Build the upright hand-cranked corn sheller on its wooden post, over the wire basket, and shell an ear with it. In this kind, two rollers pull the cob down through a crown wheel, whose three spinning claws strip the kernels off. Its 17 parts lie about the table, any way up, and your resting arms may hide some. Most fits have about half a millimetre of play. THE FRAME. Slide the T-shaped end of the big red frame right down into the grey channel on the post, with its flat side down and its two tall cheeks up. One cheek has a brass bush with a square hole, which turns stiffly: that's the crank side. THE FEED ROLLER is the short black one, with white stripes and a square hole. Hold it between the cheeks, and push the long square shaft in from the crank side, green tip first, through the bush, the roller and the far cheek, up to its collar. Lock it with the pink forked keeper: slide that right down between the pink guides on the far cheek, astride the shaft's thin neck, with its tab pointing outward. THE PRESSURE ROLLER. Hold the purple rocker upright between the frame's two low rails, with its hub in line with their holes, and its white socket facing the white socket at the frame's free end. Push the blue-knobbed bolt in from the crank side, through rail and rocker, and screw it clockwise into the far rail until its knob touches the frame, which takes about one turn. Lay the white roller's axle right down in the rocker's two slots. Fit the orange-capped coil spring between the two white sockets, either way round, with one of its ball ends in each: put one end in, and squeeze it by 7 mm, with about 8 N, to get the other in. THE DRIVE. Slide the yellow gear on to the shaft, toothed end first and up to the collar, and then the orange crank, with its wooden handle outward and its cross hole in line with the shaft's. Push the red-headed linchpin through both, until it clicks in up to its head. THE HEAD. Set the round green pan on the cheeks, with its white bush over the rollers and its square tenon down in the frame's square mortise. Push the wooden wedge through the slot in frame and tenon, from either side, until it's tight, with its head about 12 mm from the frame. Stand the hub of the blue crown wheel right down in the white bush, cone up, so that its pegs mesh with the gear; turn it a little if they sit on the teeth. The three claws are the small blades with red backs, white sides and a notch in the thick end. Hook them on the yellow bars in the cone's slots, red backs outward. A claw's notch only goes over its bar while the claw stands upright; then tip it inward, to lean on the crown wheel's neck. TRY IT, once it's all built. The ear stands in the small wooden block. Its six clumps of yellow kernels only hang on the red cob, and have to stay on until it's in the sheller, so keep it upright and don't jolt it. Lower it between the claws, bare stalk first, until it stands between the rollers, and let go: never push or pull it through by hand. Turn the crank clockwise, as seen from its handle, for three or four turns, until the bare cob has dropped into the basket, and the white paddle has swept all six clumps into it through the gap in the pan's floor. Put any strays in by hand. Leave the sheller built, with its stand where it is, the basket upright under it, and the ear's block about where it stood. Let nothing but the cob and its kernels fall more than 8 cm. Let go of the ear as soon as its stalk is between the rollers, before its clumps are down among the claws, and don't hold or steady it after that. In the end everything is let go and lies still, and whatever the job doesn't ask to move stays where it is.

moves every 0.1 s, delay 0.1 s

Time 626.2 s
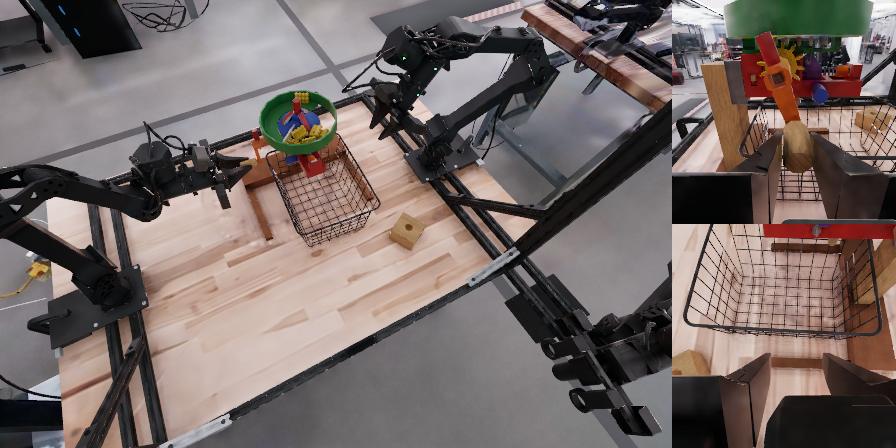C560 R525641399448581474453498588036 L449647380590508543542503409019

L498502504
L498501505
L498502505
L499501503
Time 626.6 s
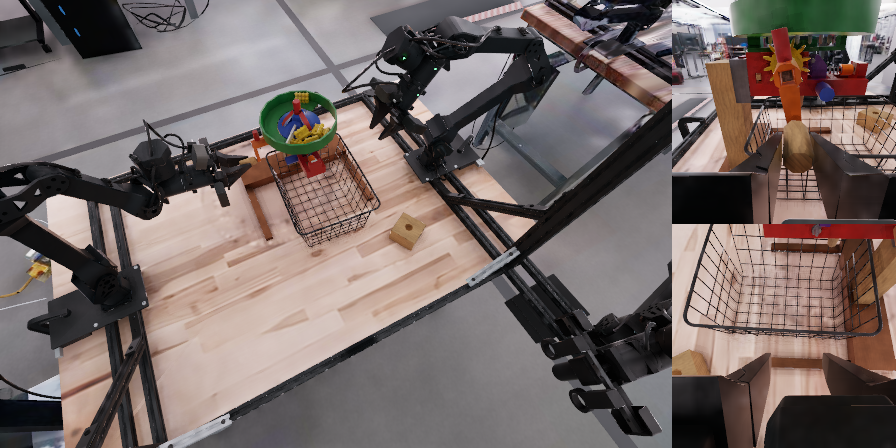C560 R525641399448581474453498588036 L448647381590508542542502409019

hold
hold
hold
hold
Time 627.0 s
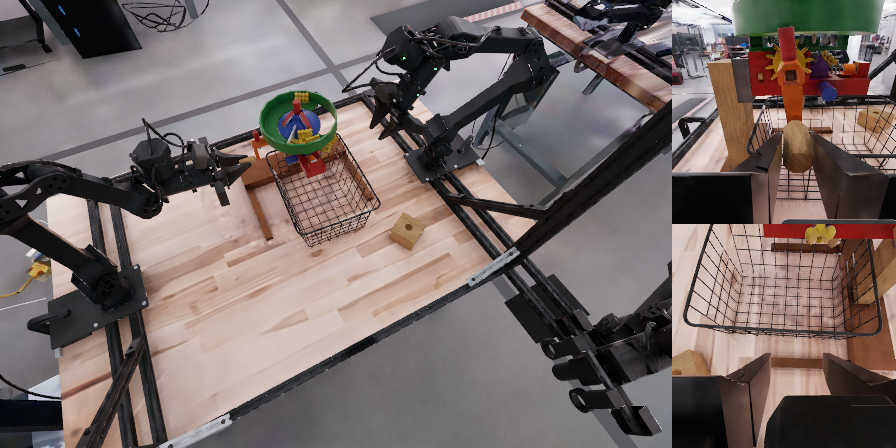C560 R525641399448581474453498588036 L448647382590508542542502409019

hold
hold
hold
hold
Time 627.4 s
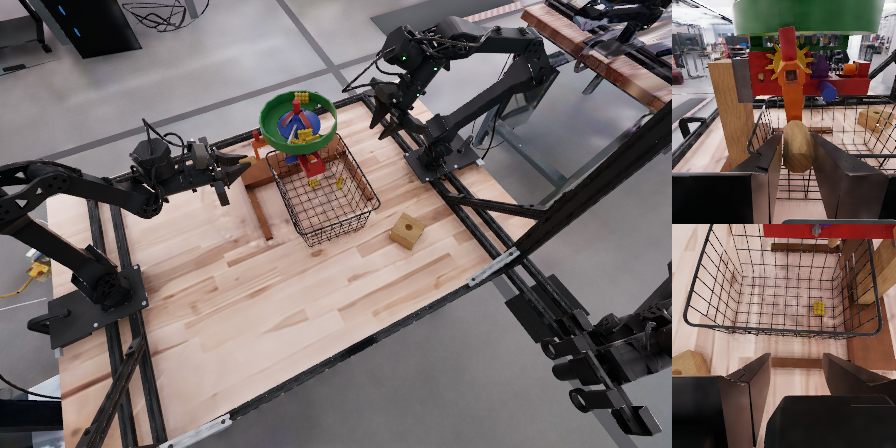C560 R525641399448581474453498588036 L448647382590508542542502409019

hold
L498500504
L495499510
L493497514
